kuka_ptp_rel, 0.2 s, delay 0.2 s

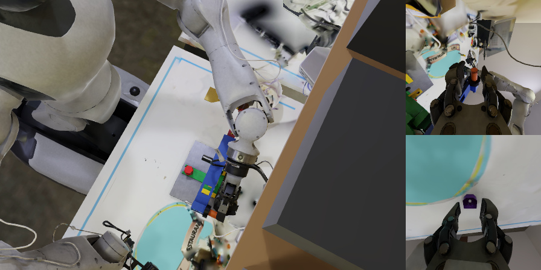R joints 27 -38 -76 -100 55 24 17, 300 -382 18, 0 0 -100, -26 -96 0, 45. L joints 19 -84 -20 -53 -41 11 -40, 519 -164 246, 12 -90 -43, 2 -43 90, 34. Camera 508 -254 1199, -13 26 -96, 90 44 0

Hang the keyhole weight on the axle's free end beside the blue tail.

R: PTP_REL {A1 0.33, A2 0.26, A3 -0.25, A4 -0.38, A5 -0.11, A6 0.07, A7 -0.44}
R: GRIP(0.2)
L: PTP_REL {A1 -0.04, A2 0.05, A3 -0.05, A4 -0.25, A5 -0.05, A6 0.62, A7 0.17}
L: GRIP(0.0)
